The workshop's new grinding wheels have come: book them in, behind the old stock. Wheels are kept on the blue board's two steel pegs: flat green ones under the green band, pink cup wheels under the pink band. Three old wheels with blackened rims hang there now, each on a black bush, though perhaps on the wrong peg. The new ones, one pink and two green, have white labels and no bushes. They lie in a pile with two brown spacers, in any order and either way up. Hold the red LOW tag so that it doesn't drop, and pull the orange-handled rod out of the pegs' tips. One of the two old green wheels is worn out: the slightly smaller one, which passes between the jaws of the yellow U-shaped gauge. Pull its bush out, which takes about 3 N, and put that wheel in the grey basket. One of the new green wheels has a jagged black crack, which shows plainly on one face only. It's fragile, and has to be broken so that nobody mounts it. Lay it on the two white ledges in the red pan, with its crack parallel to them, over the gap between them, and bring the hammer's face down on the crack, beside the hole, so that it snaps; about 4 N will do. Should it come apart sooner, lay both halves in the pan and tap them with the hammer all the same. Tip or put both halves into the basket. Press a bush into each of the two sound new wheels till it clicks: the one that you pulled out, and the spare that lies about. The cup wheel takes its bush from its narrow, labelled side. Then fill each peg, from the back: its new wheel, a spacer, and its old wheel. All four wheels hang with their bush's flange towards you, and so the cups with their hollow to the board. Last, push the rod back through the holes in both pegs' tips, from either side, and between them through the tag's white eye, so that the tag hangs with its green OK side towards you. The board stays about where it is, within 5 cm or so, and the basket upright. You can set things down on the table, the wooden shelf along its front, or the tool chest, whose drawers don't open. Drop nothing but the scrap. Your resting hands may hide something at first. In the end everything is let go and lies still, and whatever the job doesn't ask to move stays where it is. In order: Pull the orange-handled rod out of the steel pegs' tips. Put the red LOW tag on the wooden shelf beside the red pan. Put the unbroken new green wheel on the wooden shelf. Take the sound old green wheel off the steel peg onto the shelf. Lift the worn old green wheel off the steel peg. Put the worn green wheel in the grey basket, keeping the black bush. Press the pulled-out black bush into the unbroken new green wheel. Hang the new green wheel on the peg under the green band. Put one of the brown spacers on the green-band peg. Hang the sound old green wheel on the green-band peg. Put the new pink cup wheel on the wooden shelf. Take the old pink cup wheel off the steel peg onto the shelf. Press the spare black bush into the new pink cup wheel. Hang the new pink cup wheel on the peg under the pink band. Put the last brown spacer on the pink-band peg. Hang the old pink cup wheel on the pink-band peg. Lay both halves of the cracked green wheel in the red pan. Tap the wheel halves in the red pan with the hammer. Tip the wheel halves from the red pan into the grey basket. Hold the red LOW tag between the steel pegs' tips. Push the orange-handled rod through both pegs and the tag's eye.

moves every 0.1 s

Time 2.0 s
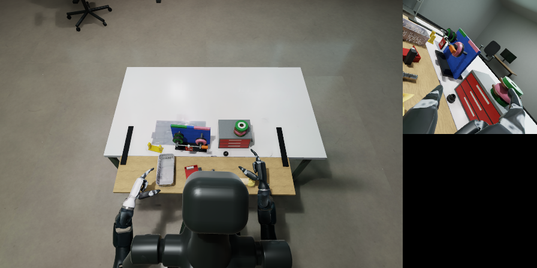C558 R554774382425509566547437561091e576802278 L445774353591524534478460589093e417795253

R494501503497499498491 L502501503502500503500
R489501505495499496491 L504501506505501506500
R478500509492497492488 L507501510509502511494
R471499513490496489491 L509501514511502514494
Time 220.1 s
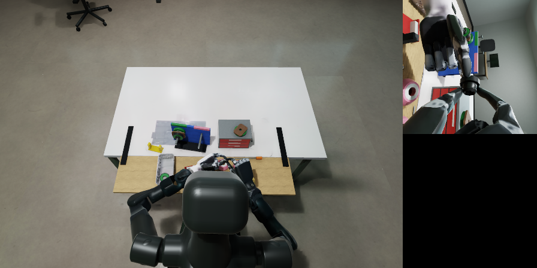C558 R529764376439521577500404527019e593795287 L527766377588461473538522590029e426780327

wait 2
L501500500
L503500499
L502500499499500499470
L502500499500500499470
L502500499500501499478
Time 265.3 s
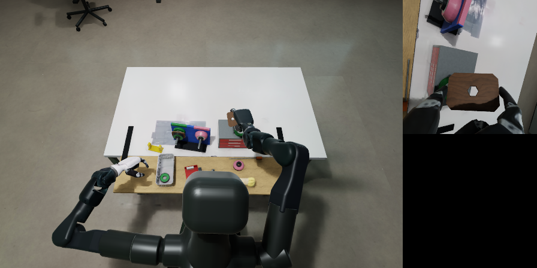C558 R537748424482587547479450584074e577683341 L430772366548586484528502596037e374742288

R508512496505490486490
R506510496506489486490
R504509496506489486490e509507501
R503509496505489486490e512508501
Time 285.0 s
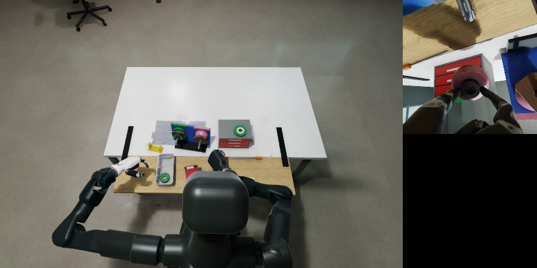C558 R520789393532557576410492544029e588768331 L430772366548586484528502596038e374742288

R466482498517492494490e478509502
R466483497517492494490
R467485497516491494490
R467483497517491494490
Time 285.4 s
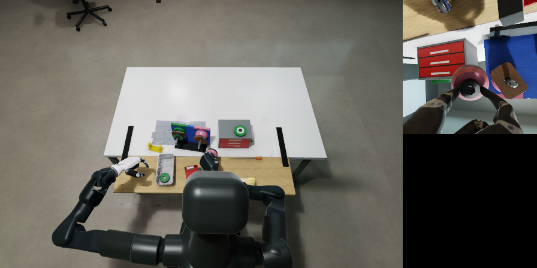C558 R510785393530534589406494534029e581770332 L430772366548586484528502596038e374742288

R469482499517492494490
R477486499511494496490
R479487499509494497490
R480485500511494497490
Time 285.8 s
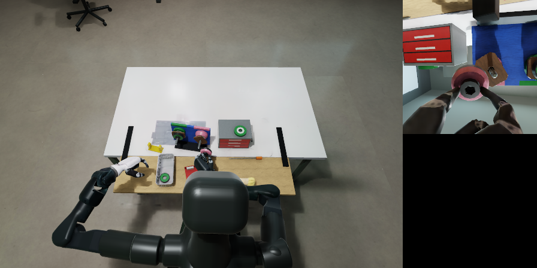C558 R503782393526517595404497527029e577770334 L430772366548586484528502596038e374742288

R481485501511495497490
R485488500507496498490
R487491502505496499490
R488491503506497499490
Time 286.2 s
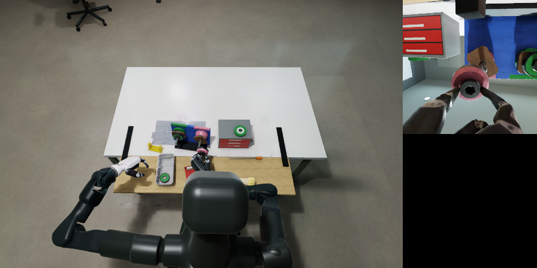C558 R499781394524507597403501524029e574770334 L430772366548586484528502596038e374742288

R488493504506497499490
R488493503505497500490
R491495504503497500490
R493496504502498501490
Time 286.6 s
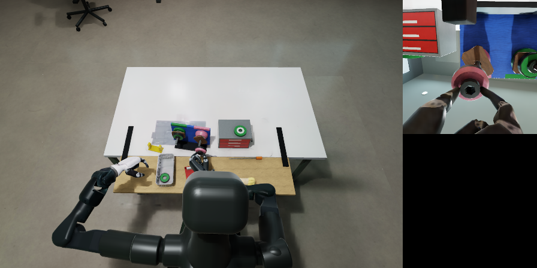C558 R497782395522503598402502522029e572770334 L430772366548586484528502596038e374742288

R494495504e497504497
R495493502e498504497
R496493500
R496495499
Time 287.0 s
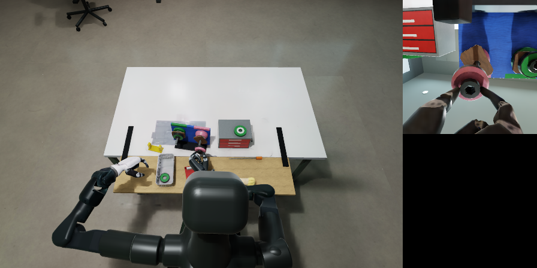C558 R497782396522502598402501522029e572771334 L430772366548586484528502596038e374742288

R496493500
R496493500
R497494500
R498496500
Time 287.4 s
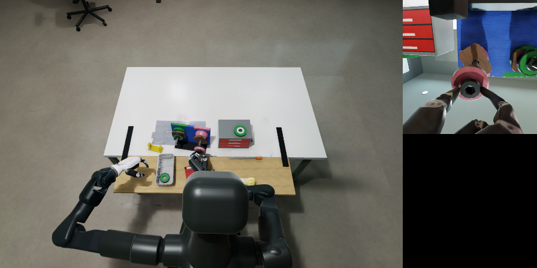C558 R496781396521502598402500521029e571771334 L430772366548586484528502596038e374742288

R499498500
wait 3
R499501501501499500490
R498503501
R498506503502499499490
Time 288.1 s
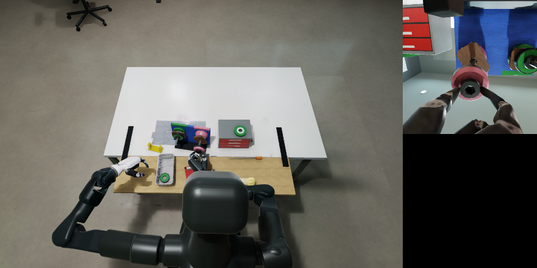C558 R495781396519500598402500519029e571772334 L430772366548586484528502596038e374742288

R498507504
R498507503
R499506503e497508494
R499507504e497510492
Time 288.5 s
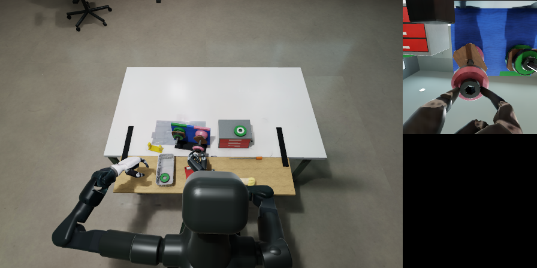C558 R494782398518498598402500518029e570772333 L430772366548586484528502596038e374742288

R500509504
R500509503
R500506502
R500503501
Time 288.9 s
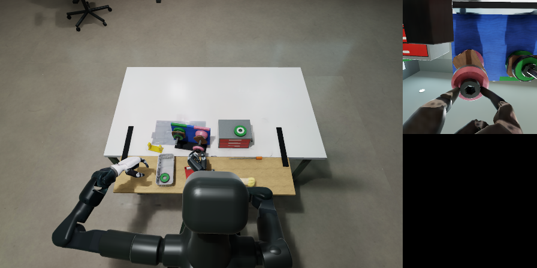C558 R494785399519499598402501519029e569774332 L430772366548586484528502596038e374742288

hold
hold
hold
R500502501
R500504502
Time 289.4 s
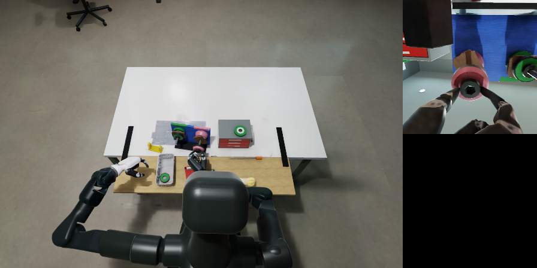C558 R494785400519499598402501519029e569775332 L430772366548586484528502596038e374742288

R500505503
R500505503
R501503504e499507494
R501500505e499506495
